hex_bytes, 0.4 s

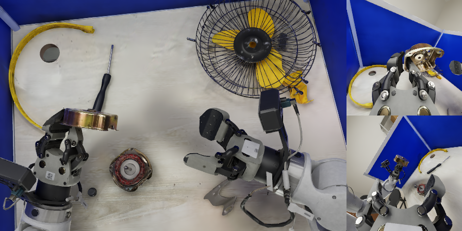R 30 619 81, -93 -1 37, 24 74 63, 116. L -174 643 116, 23 -24 94, 92 -26 -29, 4. Camera 908, 0 98 18, 100 0 0

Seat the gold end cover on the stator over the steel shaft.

7E76CF7F59A37519620A89179C97AA5D0958821FFF
